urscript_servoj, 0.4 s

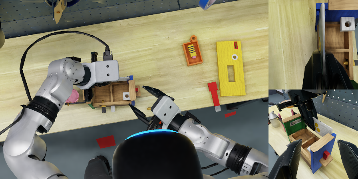R joints -16 -38 52 -12 27 -5 -7, 230 5 136, 66 71 -25, 73 -69 -1, 52. L joints -63 48 -58 18 -15 16 -60, 290 81 93, -1 -51 -86, -100 3 -1, 4. Camera 103 32 1029, 17 -2 -99, -11 -99 0
servoj([-0.2759, -0.6691, 0.9075, -0.2158, 0.4652, -0.0924, -0.1299]) # right
rq_move(94) # right
servoj([-1.0909, 0.8394, -1.0166, 0.3212, -0.2649, 0.2733, -1.0409]) # left
rq_move(243) # left

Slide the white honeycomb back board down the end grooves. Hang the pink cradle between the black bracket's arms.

rq_move(93) # right
servoj([-1.0674, 0.8000, -1.0308, 0.3937, -0.2436, 0.2172, -1.0177]) # left
rq_move(255) # left
